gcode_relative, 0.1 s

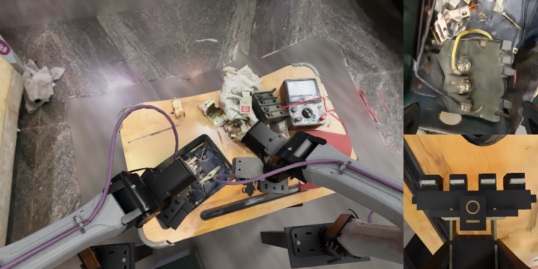R 168 -159 64, -1 3 -100, 98 -17 -1, 33. L 138 100 91, 12 -11 -99, -69 -72 0, 89. Camera 53 21 798, 33 -3 -95, -9 -100 0

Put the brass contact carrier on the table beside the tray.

T1 G91 G1 X-0.2 Y0.2 Z-0.7 A0.0 B0.0 C0.0 S22.7
T2 G91 G1 X0.0 Y0.0 Z0.0 A0.0 B0.0 C0.0 S89.6
